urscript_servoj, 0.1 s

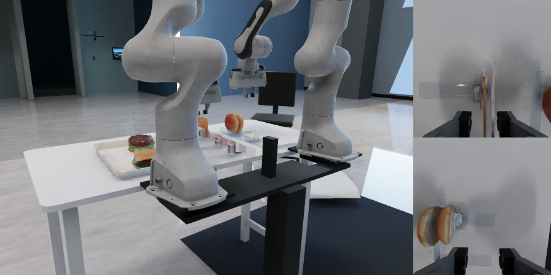R joints 3 -6 -5 -151 -2 137 47, 395 -320 180, -14 -1 -99, -5 -100 2, 32. L joints -32 23 -8 -124 -3 144 11, 419 -61 119, -9 -4 -100, -6 -100 4, 27. Camera -683 689 349, 79 -56 -25, -58 -82 0
servoj([0.0589, -0.1040, -0.0956, -2.6330, -0.0382, 2.3914, 0.8283]) # right
rq_move(151) # right
servoj([-0.5622, 0.3956, -0.1396, -2.1664, -0.0489, 2.5134, 0.1935]) # left
rq_move(167) # left

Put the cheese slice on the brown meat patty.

rq_move(152) # right
servoj([-0.5704, 0.4551, -0.1375, -2.1616, -0.0426, 2.5703, 0.1918]) # left
rq_move(163) # left
